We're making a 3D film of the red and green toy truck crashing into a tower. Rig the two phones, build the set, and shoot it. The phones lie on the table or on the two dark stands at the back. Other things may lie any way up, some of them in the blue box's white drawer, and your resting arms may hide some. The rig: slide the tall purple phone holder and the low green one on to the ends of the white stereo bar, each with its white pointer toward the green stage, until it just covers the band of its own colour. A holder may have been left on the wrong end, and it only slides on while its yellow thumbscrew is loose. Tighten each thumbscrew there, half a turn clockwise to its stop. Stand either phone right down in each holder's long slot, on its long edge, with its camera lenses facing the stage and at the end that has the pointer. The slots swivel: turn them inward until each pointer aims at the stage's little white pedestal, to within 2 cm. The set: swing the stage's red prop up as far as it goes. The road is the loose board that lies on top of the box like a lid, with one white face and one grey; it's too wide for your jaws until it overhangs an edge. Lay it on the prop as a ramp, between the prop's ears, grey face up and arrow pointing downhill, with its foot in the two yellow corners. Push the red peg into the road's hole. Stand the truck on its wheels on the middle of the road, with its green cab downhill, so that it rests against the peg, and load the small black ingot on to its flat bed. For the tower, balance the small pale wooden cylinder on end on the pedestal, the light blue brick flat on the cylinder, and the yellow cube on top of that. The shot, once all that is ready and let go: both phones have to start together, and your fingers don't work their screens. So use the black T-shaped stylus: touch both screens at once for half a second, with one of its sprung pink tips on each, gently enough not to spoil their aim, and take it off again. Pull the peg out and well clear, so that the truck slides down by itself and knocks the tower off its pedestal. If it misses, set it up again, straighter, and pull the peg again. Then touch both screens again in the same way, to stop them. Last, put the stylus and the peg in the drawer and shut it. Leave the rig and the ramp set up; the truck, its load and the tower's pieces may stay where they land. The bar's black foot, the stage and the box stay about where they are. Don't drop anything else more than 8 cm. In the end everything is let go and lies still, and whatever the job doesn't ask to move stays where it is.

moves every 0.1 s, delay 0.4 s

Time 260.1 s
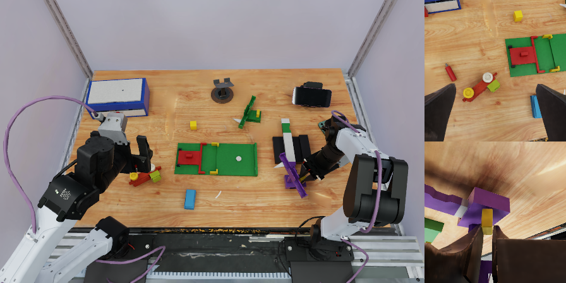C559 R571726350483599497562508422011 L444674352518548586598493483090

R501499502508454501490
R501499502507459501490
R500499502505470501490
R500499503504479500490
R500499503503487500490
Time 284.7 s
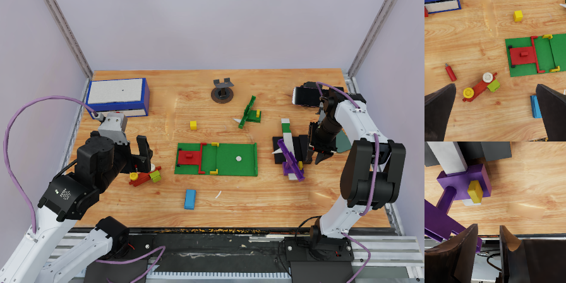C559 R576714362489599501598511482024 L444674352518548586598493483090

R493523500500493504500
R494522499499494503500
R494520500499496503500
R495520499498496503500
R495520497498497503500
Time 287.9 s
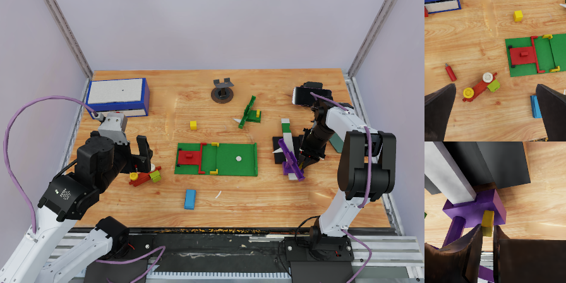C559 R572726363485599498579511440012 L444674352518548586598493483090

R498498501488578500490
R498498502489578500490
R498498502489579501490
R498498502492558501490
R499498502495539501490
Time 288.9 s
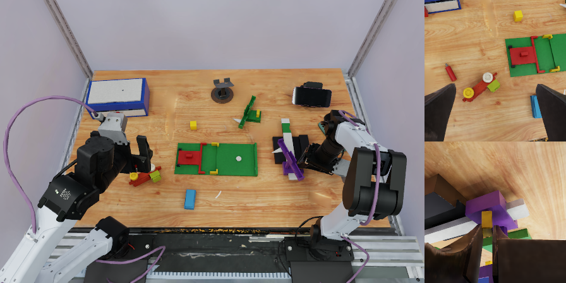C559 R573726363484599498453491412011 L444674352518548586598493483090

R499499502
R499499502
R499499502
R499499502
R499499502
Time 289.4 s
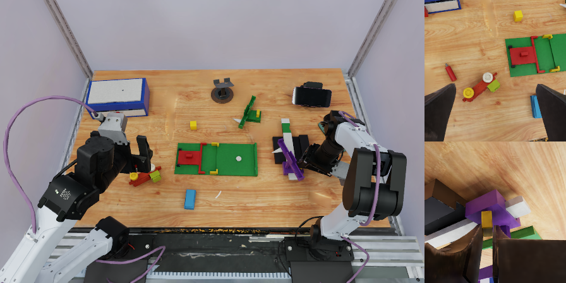C559 R573726363483599498446489417012 L444674352518548586598493483090

R499499502
R499499502
R499499502
R499499502
R499499501
R499499501
R499499502
R499499502
R499499501
R499499501
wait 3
R499499497499501501514
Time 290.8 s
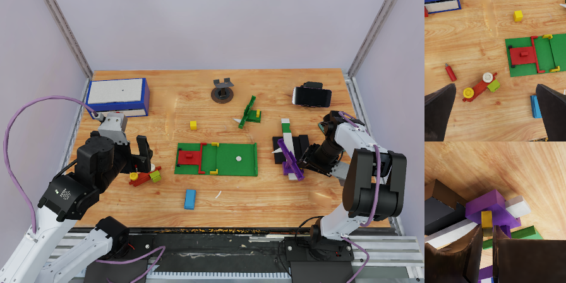C559 R573726363484599498446490416012 L444674352518548586598493483090

R499499496498501501508
R499499496498501501507
R504502495497501499500
R506504494497501497500
R506504494497501497500
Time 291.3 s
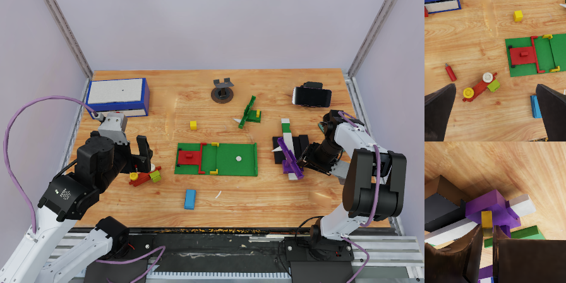C559 R571725365482598502447492415021 L444674352518548586598493483090

R506504494497501497500
R505496492495501498500
R504489490494502498500
R503485494497501499500
R503482501
R503485504
R502489504
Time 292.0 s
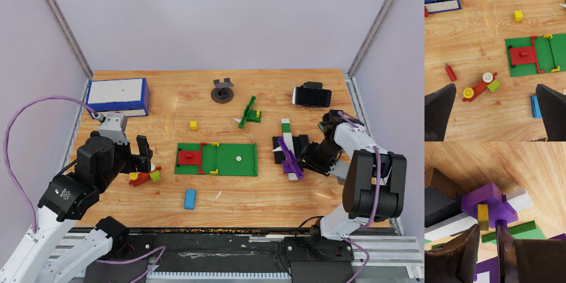C559 R571724364482598499447490416020 L444674352518548586598493483090

R502493503
R502494504
R503494505506479499500
R502494505510457499500
R502497504512437499500
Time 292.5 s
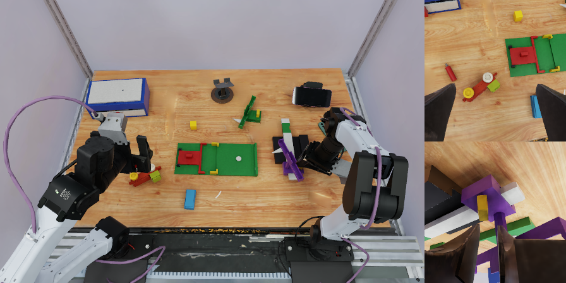C559 R571721363482598497447488416020 L444674352518548586598493483090

R502502501512426499500
R502506498511421499500
R503506496512418499500
R503505497512417499500
R502504497513416499500
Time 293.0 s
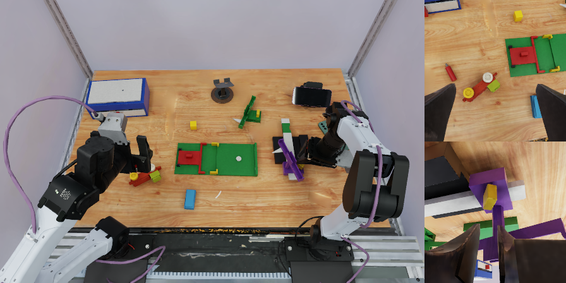C559 R571718365483598500498500400020 L444674352518548586598493483090

R501509500510438499518
R502513502507460499518
R503515506505480499513
R501516506503489499500
R500518505502494499500
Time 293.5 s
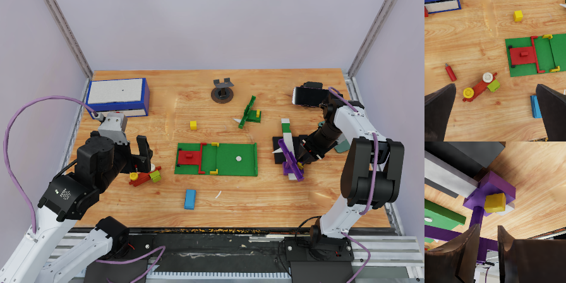C559 R571719363483599499574512434030 L444674352518548586598493483090

R499519503501496499500
R499520500499497500500
R498519499498497500500
R498516500
R498514500
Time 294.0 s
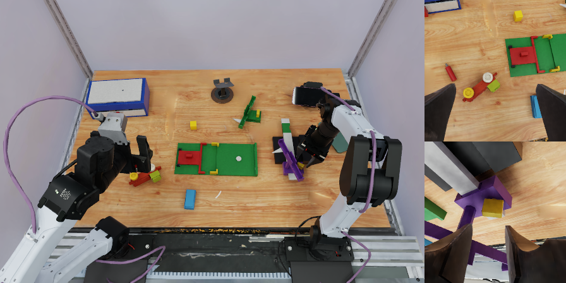C559 R572720363484599500581514443037 L444674352518548586598493483090

R498513501
R498512501
R498512501
R498512501
R498511501
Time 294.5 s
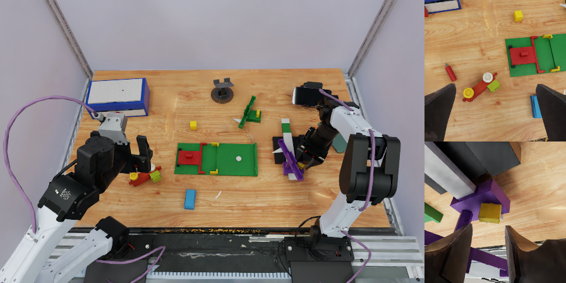C559 R572722363483599499582513444037 L444674352518548586598493483090

R499507501
R500503502
hold
hold
hold
R500499499500500500479
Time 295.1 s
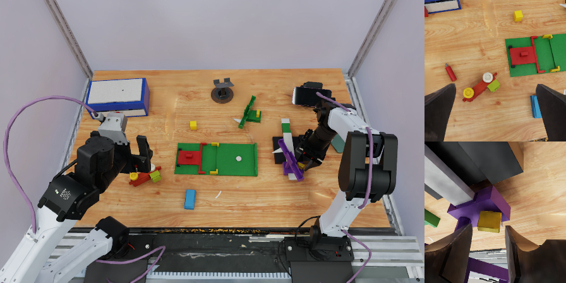C559 R571725363483599498583513445037 L444674352518548586598493483090

R500499499500500500479
R500499499500500500485
R499499499500501501492
R499499499500501501492
R499499499500500500492
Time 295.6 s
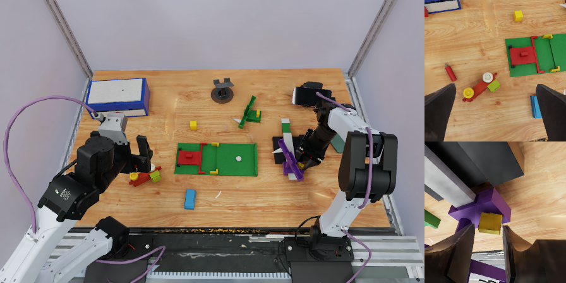C559 R572725363485599498583512445025 L444674352518548586598493483090

R499499499497522500490
R499499499493543501490
R499499499490562501490
R499499499489572501490
R498499500490564501490
R499499501491554501490
R499499501492545501490
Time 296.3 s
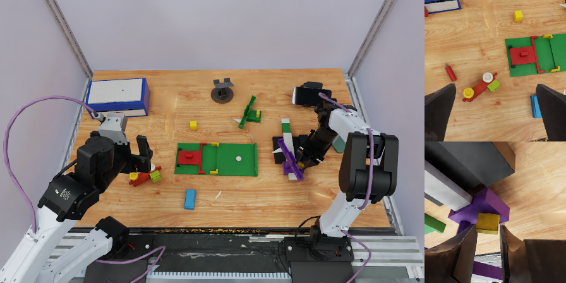C559 R572726363485599499560508421025 L444674352518548586598493483090

R499499501493541502490
R499499500495530502490
R499498500497520502490
R499498500498512502490
R499498500499508502490
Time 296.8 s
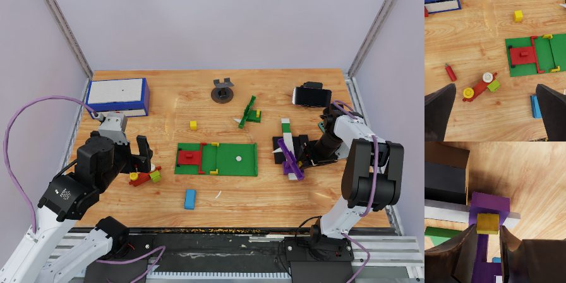C559 R572726364485599499507500400024 L444674352518548586598493483090

R499498500499507502490
R499498500499506502490
R498498500499506502490
R498498500499505502490
R498499501500504502490
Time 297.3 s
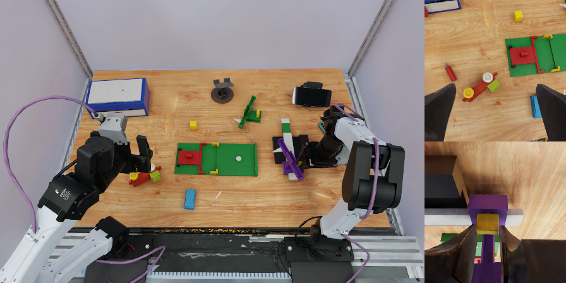C559 R572726364485599499499499400024 L444674352518548586598493483090

R498499501500503502490
R498499501500503502490
R498499501
R498499501
R497499501
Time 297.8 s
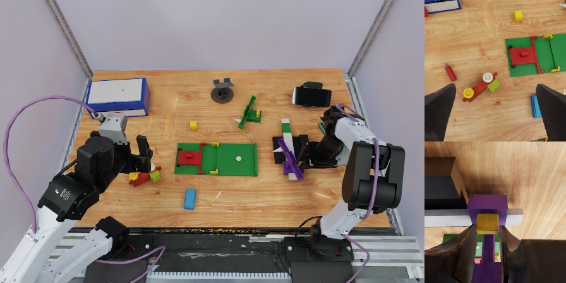C559 R573726364485599499496498400024 L444674352518548586598493483090

R498499501
R498499501
R498499501
R498499501
R498499501
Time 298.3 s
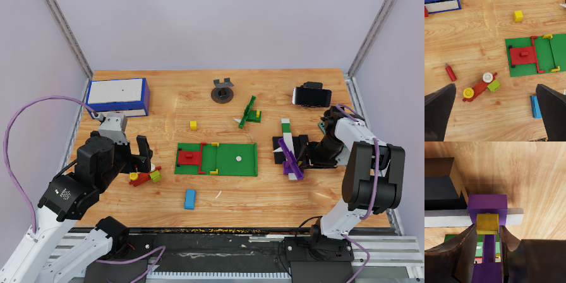C559 R573726364485599499494498400024 L444674352518548586598493483090

R498499501
R498499501
R498499501
R498499501
R498499501
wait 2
R500499500500499500520
R500499501500499500520
R502500500500498499517
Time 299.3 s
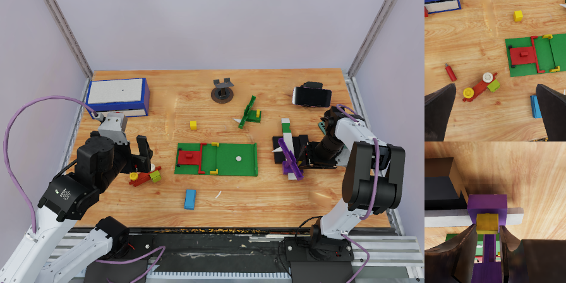C559 R572726364484599499493498400024 L444674352518548586598493483090

R509502498500497494500
R511503498500496492500
R511503498500497492500
R510503498500497493500
R507497493497497495500
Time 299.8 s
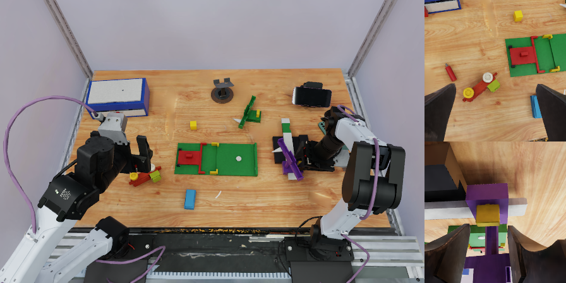C559 R569724364477597500490498400043 L444674352518548586598493483090

R504491488495498497500
R501481487494498499500
R499474487494499500500
R500464494498500499500
R500459498501500499500
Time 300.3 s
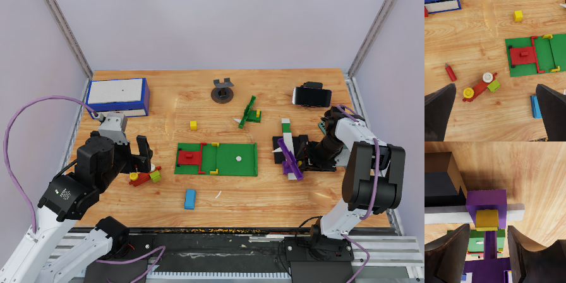C559 R571724363482598497493496400043 L444674352518548586598493483090

R501462502503500499500
R501468504503500499500
R500481500
R500490497
R499496495
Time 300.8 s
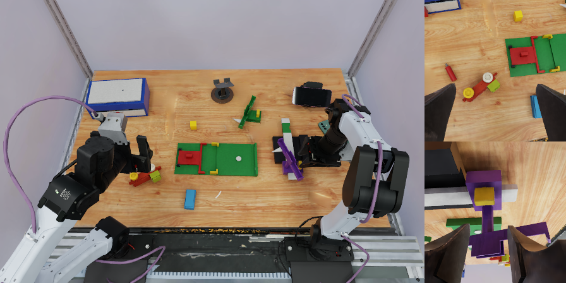C559 R572712364483598500493498400043 L444674352518548586598493483090

R499497496
R500497497
R500497498
R500497498
R500497499
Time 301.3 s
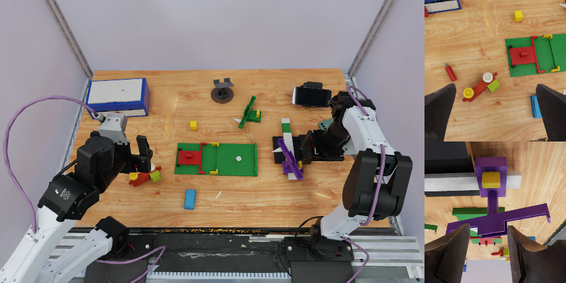C559 R572709365483598500493499400043 L444674352518548586598493483090

R500497500
R500498501
hold
hold
hold
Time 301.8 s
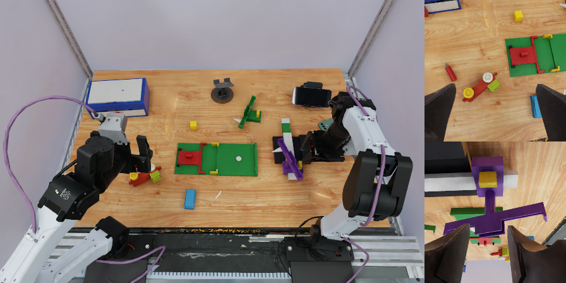C559 R572709364483599499493498400043 L444674352518548586598493483090

hold
R506495506500493497500
R512490511501486494500
R516487524503481492528
R516491530503479490528
R511499522500483492520
R506501526501482491500
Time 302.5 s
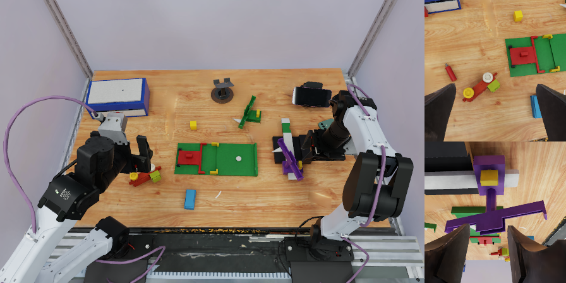C559 R573705366485599502497501400043 L444674352518548586598493483090

R501501530502480491500
R500502527502483492500
R497506531503482491500
R495508533503481490500
R496507530503484492500
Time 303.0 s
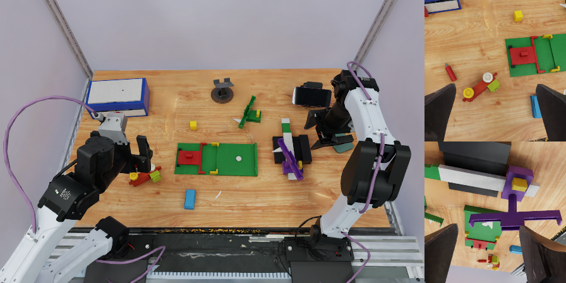C559 R576700379496600507521508403070 L444674352518548586598493483090

R492509534504483491500
R490511536504482490500
R491509533505485491500
R486512537505483490500
R485513537506482489500
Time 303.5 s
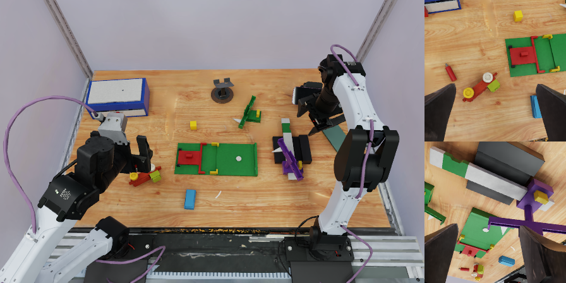C559 R573699389503599512541510409070 L444674352518548586598493483090

R488511536506485490500
R483513538507484490500
R481513539507483489500
R484512538507485490500
R478514539508484490500
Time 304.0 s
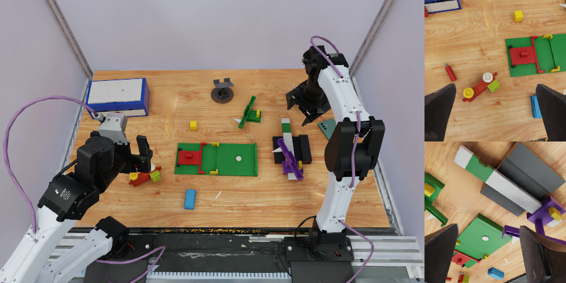C559 R567700399509598519559510420070 L444674352518548586598493483090

R476516538508484489500
R477514537509486490500
R472517537509486490500
R469519534508486490500
R468519535508487490500
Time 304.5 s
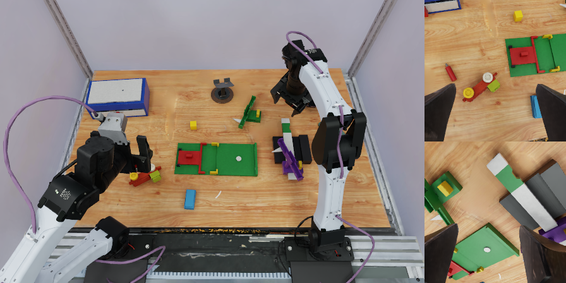C559 R557703410515595528576508435070 L444674352518548586598493483090

R465522531508487491500
R467523526507489492500
R472521521506491493500
R476518521506493494500
R482515520506495495500
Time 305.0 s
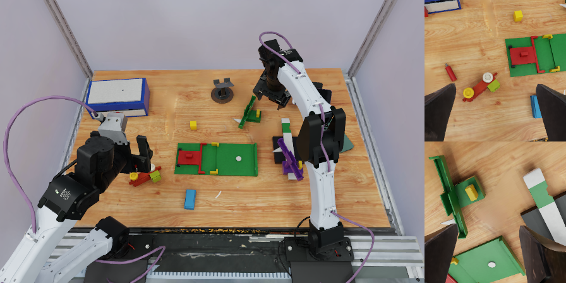C559 R545707418517591536586504449070 L444674352518548586598493483090

R485514518505496496500
R487514516504497497500
R488513515504498498500
R489514513504498498500
R490514511503498498500
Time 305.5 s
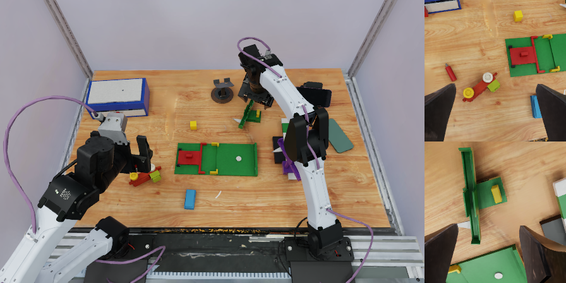C559 R536712420519589541591500458070 L444674352518548586598493483090

R489514512503498498500
R488515512503498498500
R491514512503498498500
R494512509503499498500
R496510510503499498500
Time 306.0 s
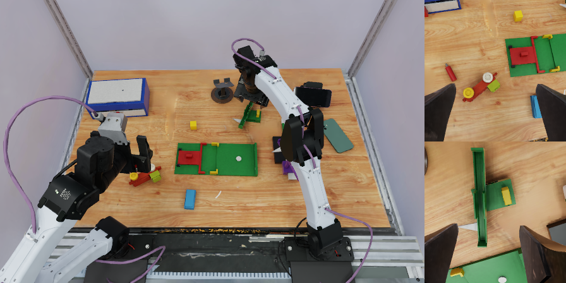C559 R533713422519589542592500460070 L444674352518548586598493483090

R497509510503500499500
R497509510503500499500
R497509510503500499500
R497509509
R497507506
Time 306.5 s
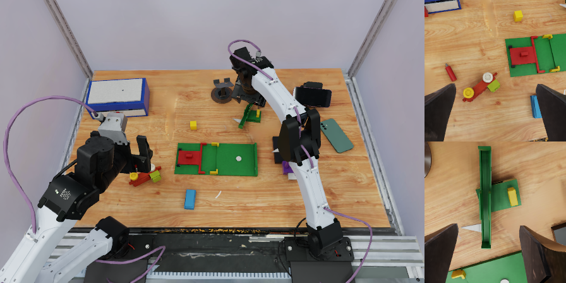C559 R532714422519588543592499461070 L444674352518548586598493483090

R498504504
hold
hold
hold
hold
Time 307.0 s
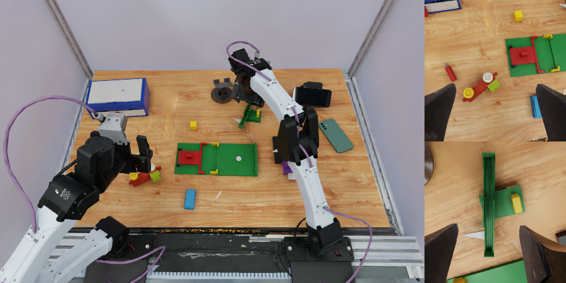C559 R531716424519587545592500461070 L444674352518548586598493483090

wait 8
R500506503501500501475
R499511507502500501476
R499518506501500501482
R501522504
R502524501
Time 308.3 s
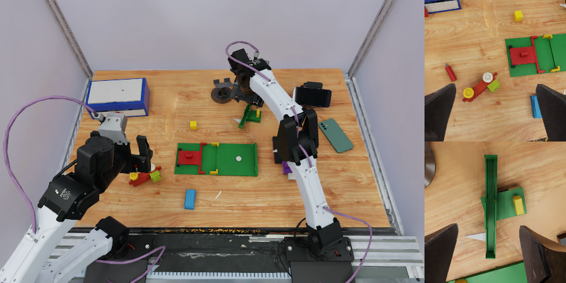C559 R531716425519587545592500461064 L444674352518548586598493483090

R503519500
R503514501499500500500
R503510502
R503511501
R504513500
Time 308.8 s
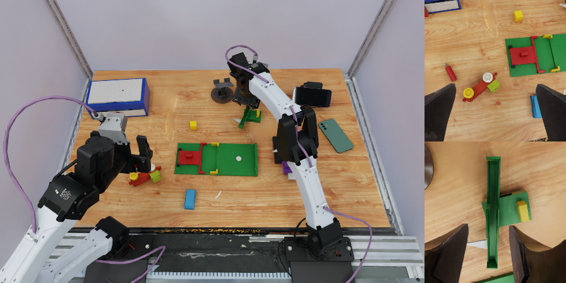C559 R530723425519587545592500461046 L444674352518548586598493483090

R505514498498500499500
R505512498
R504508499
R504508499
R505507499
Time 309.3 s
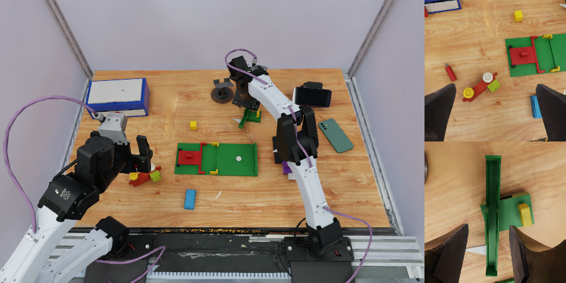C559 R530725425519587545592499462046 L444674352518548586598493483090

R504507499
R505507499
R505507499
R504505499
R502502500
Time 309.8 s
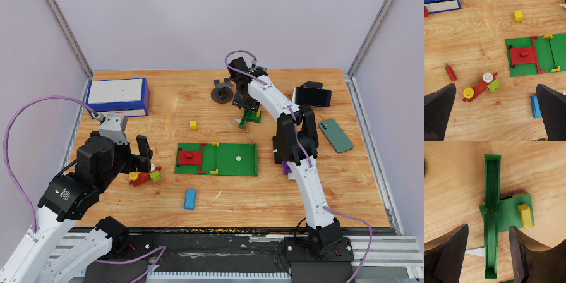C559 R530726426519587546593499462046 L444674352518548586598493483090

hold
hold
hold
R501498500499501501460
R501498500499501501460
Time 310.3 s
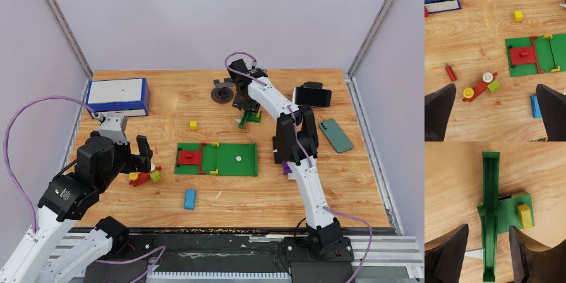C559 R531728425520587545593498462046 L444674352518548586598493483090

R500498500499501501466
R499498500499500501484
R498498499500500501484
R498498499500500501484
R500489496498499500490
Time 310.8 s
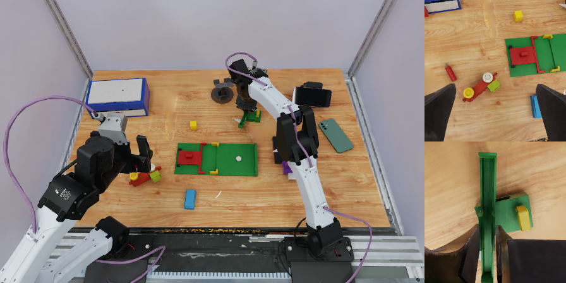C559 R531728425520587545592498462016 L444674352518548586598493483090

R502479493497497499490
R507464500500495501490
R513454508504493502490
R528449514509492503490
R541440519514491503490
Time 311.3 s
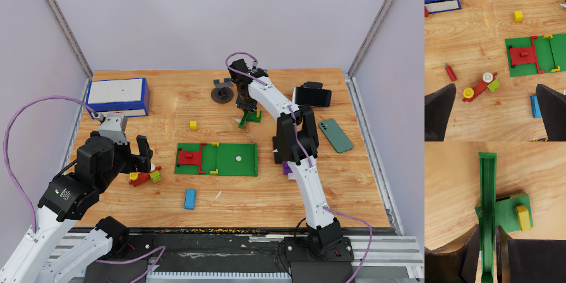C559 R531726425520588543593498462016 L444674352518548586598493483090

R546447514515492503490
R545455512516492502490
R537469510515492502490
R528487506511493501490
R519495505508493500490
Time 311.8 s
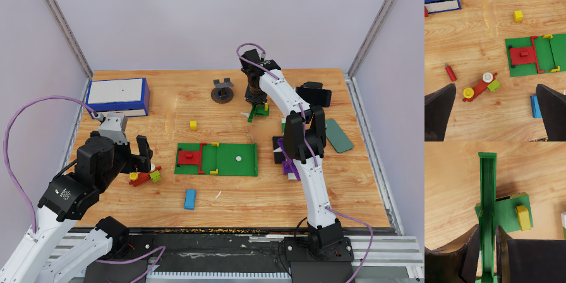C559 R546715427516587547594500467016 L444674352518548586598493483090

R512496503507494500490
R509491504508495501490
R507486504509496501490
R504480507510497501490
R504478507510498501490
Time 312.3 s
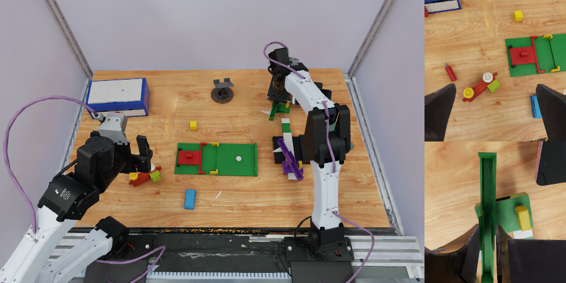C559 R558718426515587548595500470016 L444674352518548586598493483090

R503479506509498501490
R503482503508498501490
R504484503507498501490
R504484503507499501490
R503483503507499501490
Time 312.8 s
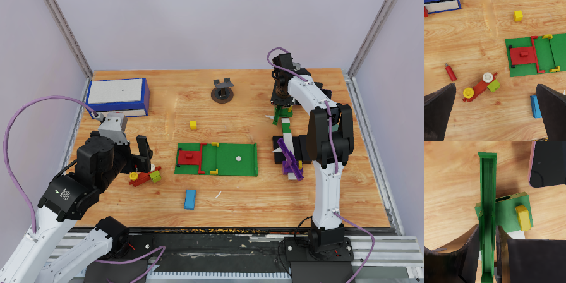C559 R561721424514587548596500472016 L444674352518548586598493483090

R501482504507498501490
R500480505508498501490
R499478506508498501490
R499478506508498501490
R499478506508498501490
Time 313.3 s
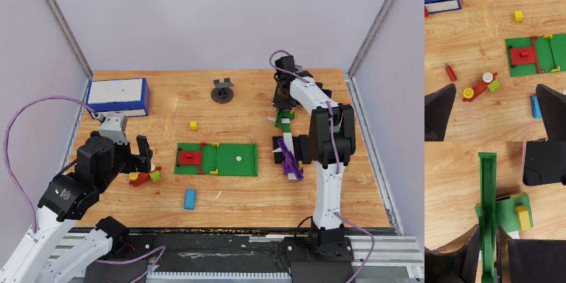C559 R563724423514587547596499472016 L444674352518548586598493483090

R499478506508499501490
R499479506508499501490
R499484506506499500490
R499494503
R499503501
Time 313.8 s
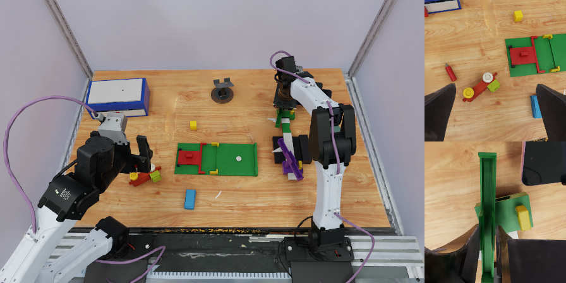C559 R563721423513586549596501473016 L444674352518548586598493483090

R499507498
R500507498
R500507498
R500506498
R500506498
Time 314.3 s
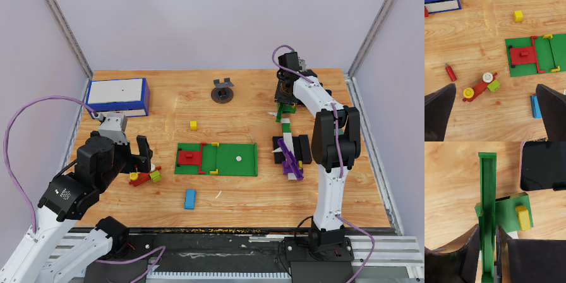C559 R563717425512583554596502474016 L444674352518548586598493483090

R500506499
R500505499
R500505499
R501505499
R501505499
R501505499
R500504499
R501502499
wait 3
R500501502502501500490
R500503505504501500490
R500507503504501500490
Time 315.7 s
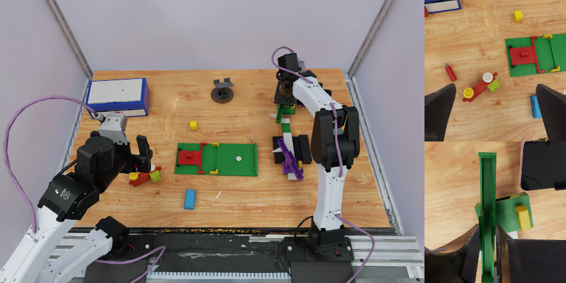C559 R563718425513584553596502474016 L444674352518548586598493483090

R501507503504501500490
R501504504504501500490
R501500505505501500490
R500499504505501500490
R500500503504500500490
R501497503504500500490
R500495503504500500490
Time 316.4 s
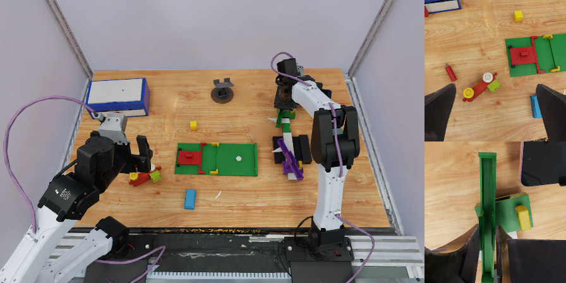C559 R563724423513584552596501474016 L444674352518548586598493483090

R500494503503500500490
R500493503503500500490
R500492503503500500490
R500492503503500500490
R500492503503500500490
